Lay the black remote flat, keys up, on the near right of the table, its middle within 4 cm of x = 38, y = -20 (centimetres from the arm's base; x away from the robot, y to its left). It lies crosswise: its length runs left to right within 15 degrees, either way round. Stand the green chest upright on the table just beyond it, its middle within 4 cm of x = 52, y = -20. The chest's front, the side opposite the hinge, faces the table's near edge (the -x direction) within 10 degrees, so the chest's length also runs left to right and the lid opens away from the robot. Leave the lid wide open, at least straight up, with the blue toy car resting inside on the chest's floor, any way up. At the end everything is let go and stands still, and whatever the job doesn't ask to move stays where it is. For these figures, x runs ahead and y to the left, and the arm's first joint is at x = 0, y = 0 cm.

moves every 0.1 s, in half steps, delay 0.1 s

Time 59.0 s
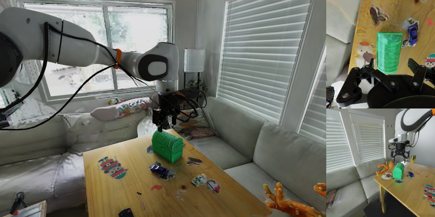C521 R500588409499600500432500427088e402506341

hold
R498496498
R495496497
R495498497
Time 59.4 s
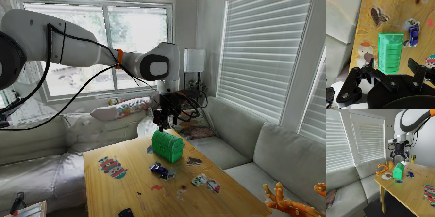C521 R501588410499600500432500427088e403507341

R495500497
R495500497
R495500497
R495500497
R495500497
R495506497
R493512497
R493530495
R493544495502502498500
R495560497
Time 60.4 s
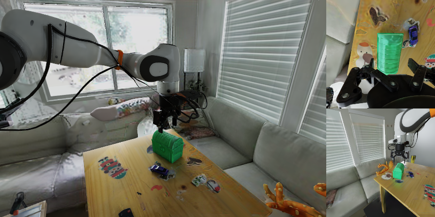C521 R500590409498600499431498427088e403507341

R496570501503504497500
R496568501
R499562504
R504546507503504497500
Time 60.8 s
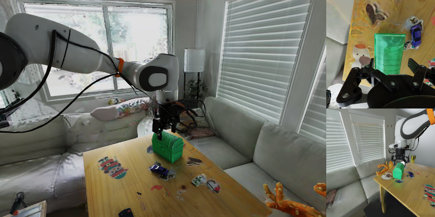C521 R499599408498600499431498427088e403507341

R506536509503504497500
R509524510503504497500
R509516510503504497500
R510512510503504497500
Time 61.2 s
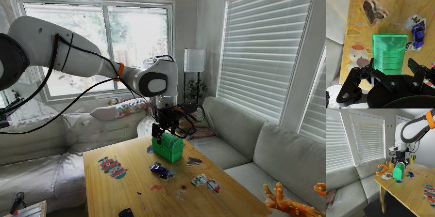C521 R498602408498600499431498427088e403507341

R510510510503504495500
R510510510503504497500
R509510510503504497500
R506510509
R506508507
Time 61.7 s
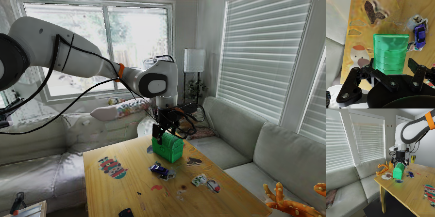C521 R499603408500600500431500428088e404507342

R503504505
hold
hold
hold
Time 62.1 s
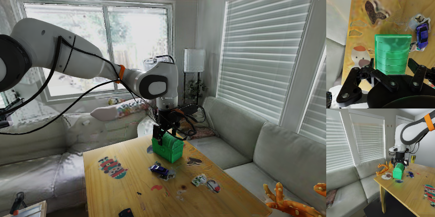C521 R499604409500600500430500428088e404507342

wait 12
R498504498
R498508498
R500514500
R500522500
R500524500
R500526500
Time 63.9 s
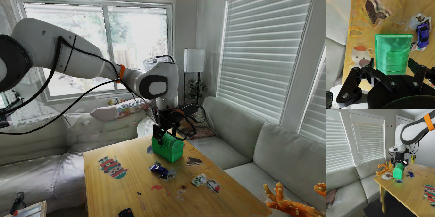C521 R499605409499600500430500429088e404508342

R502520502
R502516502
R502512502500500498460
R502510502500500498460
